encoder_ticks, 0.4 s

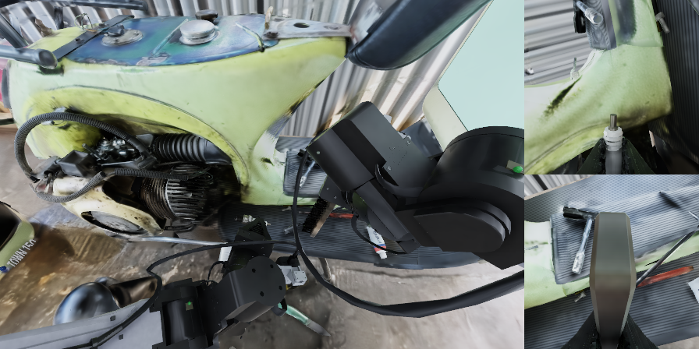R joints 48 82 80 -59 36 62, 295 -132 242, 68 -12 -72, -34 -92 -17, 11. L joints -67 86 37 15 -49 76, 259 27 137, 91 -21 -36, -30 29 -91, 11. Camera 70 16 553, 61 1 -79, 1 -100 0
2591,2984,2954,1372,2457,2756,11,1289,3025,2470,2223,1485,2911,11

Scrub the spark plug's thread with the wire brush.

2559,3012,2996,1314,2443,2583,0,1366,3029,2591,1950,1618,2644,0
